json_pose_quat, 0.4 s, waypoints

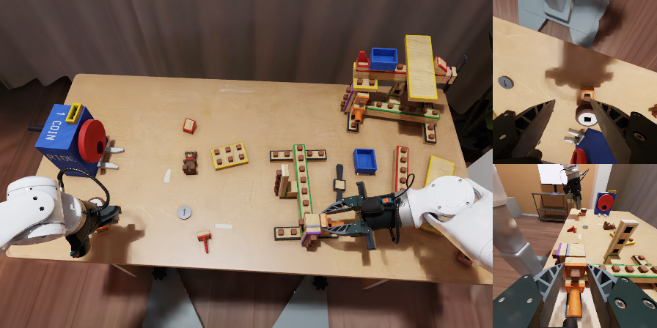R 354 -209 103, -5 87 -49, 100 8 3, 30. L 333 309 70, 25 -2 -97, -30 95 -10, 58. Camera 105 -46 829, 47 3 -88, 7 -100 0
{"right": {"position": [0.354, -0.209, 0.103], "rotation": [0.360, -0.580, -0.640, -0.352], "gripper": 0.030}, "left": {"position": [0.333, 0.309, 0.070], "rotation": [0.125, -0.156, 0.979, -0.029], "gripper": 0.058}}

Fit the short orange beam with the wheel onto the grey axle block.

{"right": {"rotation": [0.360, -0.580, -0.640, -0.353], "gripper": 0.000}, "left": {"position": [0.330, 0.337, 0.060], "rotation": [0.125, -0.163, 0.979, 0.015], "gripper": 0.059}}
